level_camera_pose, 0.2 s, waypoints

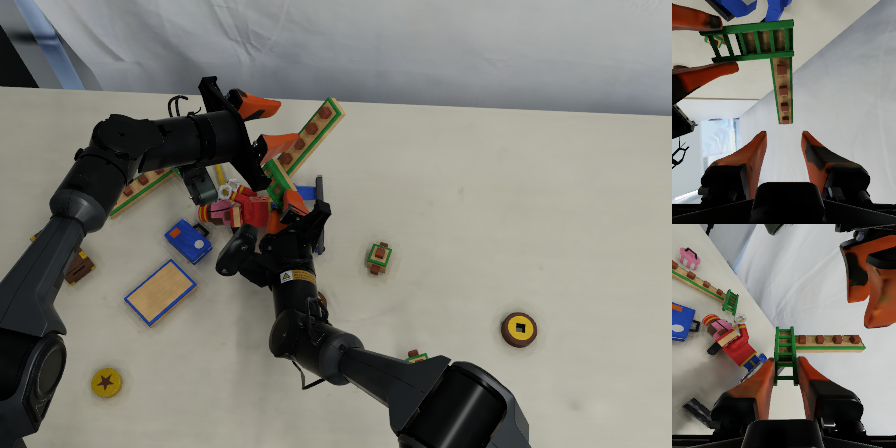R -73 830 453, -14 27 95, 59 -75 30, 31. L -76 720 517, 75 44 48, -47 -15 87, 46. Camera 989, 0 89 46, 100 0 0
R482707363486527595559425530031 L481680379575544548453485587046

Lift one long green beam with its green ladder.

R482705364487524596561425527000 L483683381575545548451489586046
